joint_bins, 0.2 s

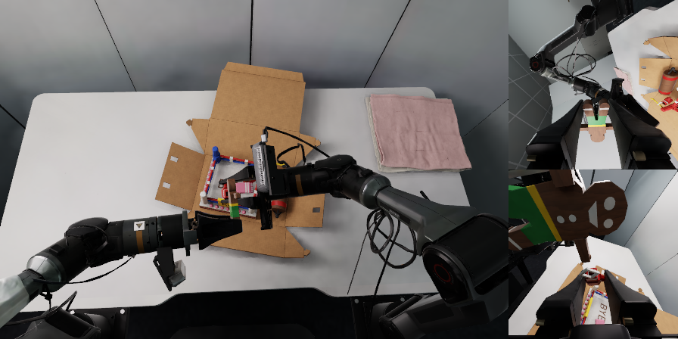R joints 27 99 -49 -86 -57 30, 248 26 215, 1 94 -34, 95 10 30, 31. L joints -27 73 -23 68 -63 73, 161 17 278, 12 -99 -11, 39 15 -91, 41. Camera 6 3 859, 41 -5 -91, -4 -100 3

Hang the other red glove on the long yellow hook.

127 129 128 127 126 127 50 128 128 128 128 128 129 69
